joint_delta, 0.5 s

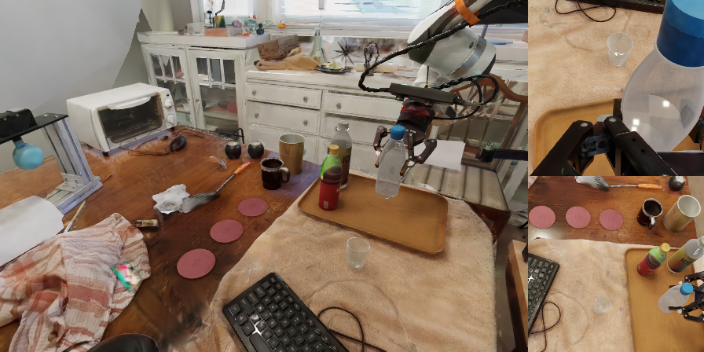R joints -45 7 7 -131 42 108 39, 430 -138 179, 13 72 -68, 98 -19 -1, 53. Camera 378 525 532, 45 -72 -53, -85 -52 -2

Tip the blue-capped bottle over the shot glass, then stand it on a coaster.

R587377580402317670697460
